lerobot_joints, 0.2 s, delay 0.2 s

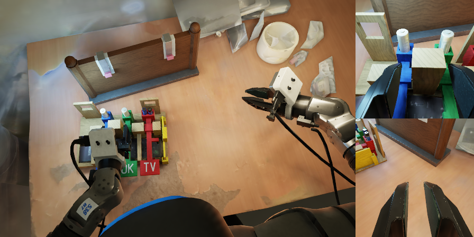R joints 16 -76 -6 1 65 -6 43, 262 -266 134, 71 56 -42, 62 -79 -1, 15. L joints -36 45 -48 -20 -60 20 45, 332 46 73, 86 -30 -41, -33 -95 1, 50. Camera 90 -14 687, 32 -14 -94, -40 -92 0
{"right_j1.pos": 16.4, "right_j2.pos": -76.1, "right_j3.pos": -5.5, "right_j4.pos": 1.5, "right_j5.pos": 65.3, "right_j6.pos": -6.2, "right_j7.pos": 42.8, "right_grip.pos": 19, "left_j1.pos": -35.7, "left_j2.pos": 44.9, "left_j3.pos": -48.4, "left_j4.pos": -19.8, "left_j5.pos": -60.0, "left_j6.pos": 19.6, "left_j7.pos": 44.9, "left_grip.pos": 61}

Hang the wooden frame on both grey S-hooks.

{"right_j1.pos": 16.3, "right_j2.pos": -76.1, "right_j3.pos": -5.5, "right_j4.pos": 1.5, "right_j5.pos": 65.3, "right_j6.pos": -6.3, "right_j7.pos": 42.8, "right_grip.pos": 19, "left_j1.pos": -36.7, "left_j2.pos": 43.8, "left_j3.pos": -48.8, "left_j4.pos": -17.6, "left_j5.pos": -58.8, "left_j6.pos": 19.0, "left_j7.pos": 43.6, "left_grip.pos": 56}
